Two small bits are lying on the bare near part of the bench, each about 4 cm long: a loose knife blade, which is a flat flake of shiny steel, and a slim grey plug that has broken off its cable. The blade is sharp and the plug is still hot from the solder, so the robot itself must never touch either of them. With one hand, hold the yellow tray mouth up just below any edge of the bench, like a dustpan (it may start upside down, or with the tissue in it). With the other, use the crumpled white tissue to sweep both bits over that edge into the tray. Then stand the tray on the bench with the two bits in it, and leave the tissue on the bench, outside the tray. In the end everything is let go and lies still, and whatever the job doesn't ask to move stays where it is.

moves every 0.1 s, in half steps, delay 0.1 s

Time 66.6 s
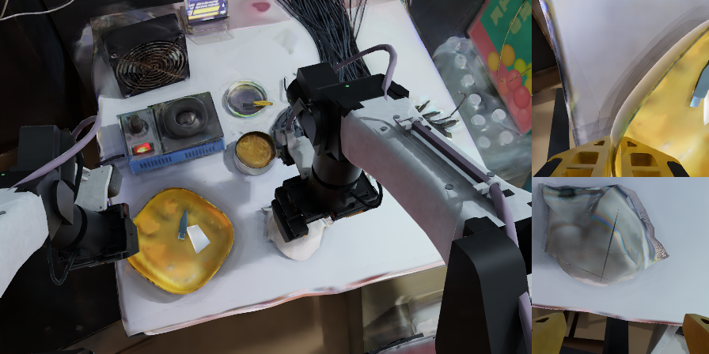C564 R531656309504599490592500539074 L465671303532594512593466515007

R498440516510500503500 L491492489494498503515
R498464516510500503500 L484470488
R499478512508500501500 L477444493
R499480510506500501500 L472418515510500503500
R499480510506500501500 L473408529517502504500
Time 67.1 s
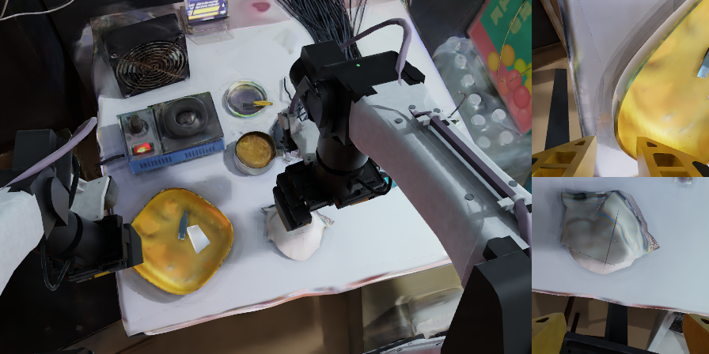C564 R531649310503600492592500539074 L464668297533594503592467520025

R499482510506500501500 L479416527517504504500
R501486508506500501500 L482428522513504505500
R500490504 L484438518510502503500
R500492502 L486452518510502503500
R500496502 L486458518510500503500
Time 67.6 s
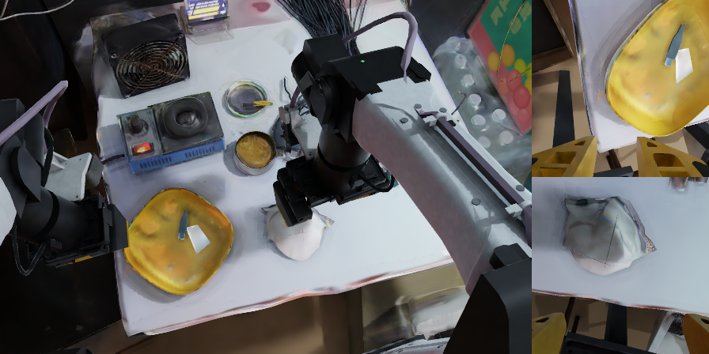C564 R530647311503600494592500539074 L462655298533594506593467518025

L488460516510500503500
L488460516510500503500
L490460515510500503500
L489462513510500503500
L489462513510500503500
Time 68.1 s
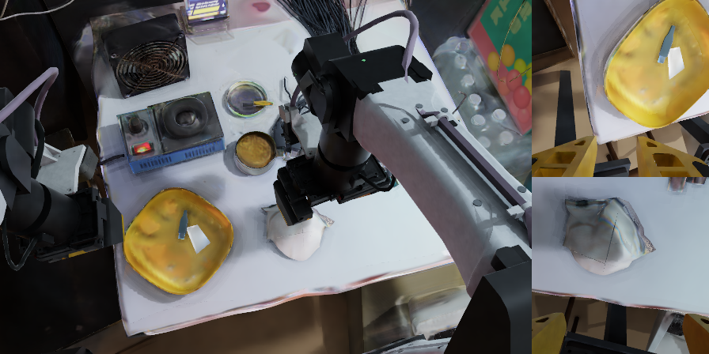C564 R531647312503600495592500539074 L462651299533594506593467517025

L489464513508500503500
L490470515508500503500
L489476513508500503500
L491482511508500503500
L491482511508500503500
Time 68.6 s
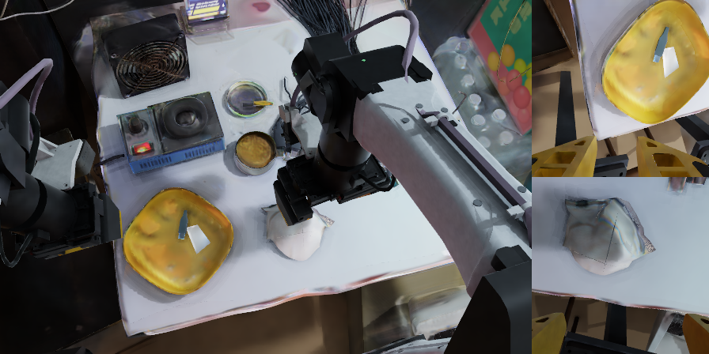C564 R531647312503600495592500539074 L461648299533594507593467517025

L491482511506500503500
L491482509506500503500
L491484509506500503500
L494490505
L496496502
hold
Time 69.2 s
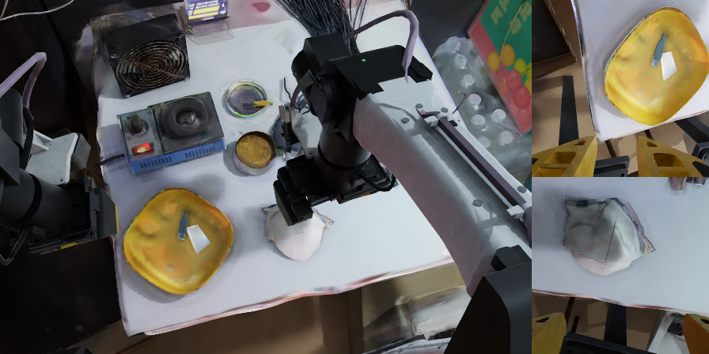C564 R531647312503600495592500539074 L460646300531594510593467516025

hold
hold
hold
hold
hold
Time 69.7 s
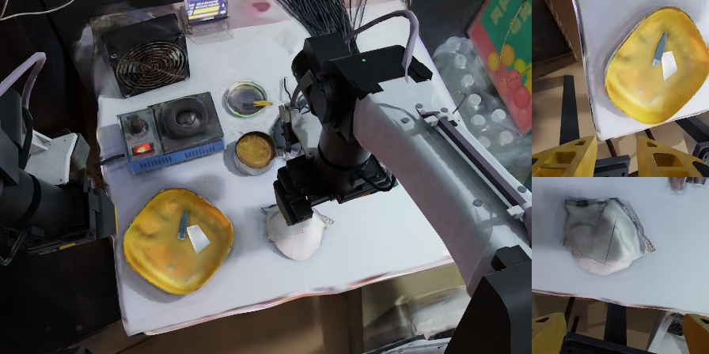C564 R531647312503600495592500539074 L460646300531595510593468516025

hold
hold
hold
hold
hold
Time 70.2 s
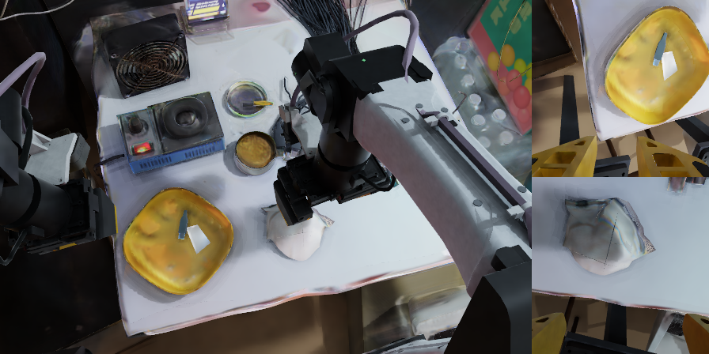C564 R531647312503600495592500539074 L460646300531595510593468516025

hold
hold
hold
hold
hold
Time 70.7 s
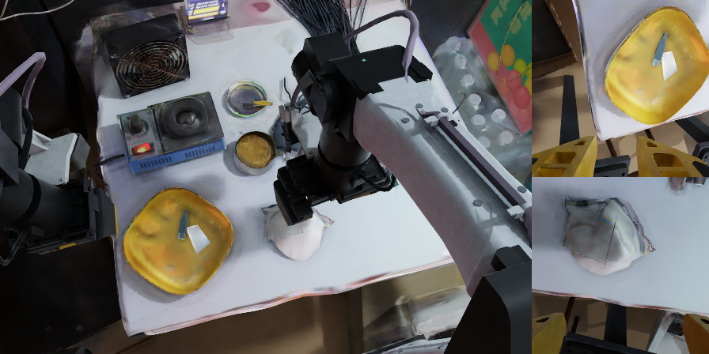C564 R531647312503600495592500539074 L460646300531595510593468516025

done
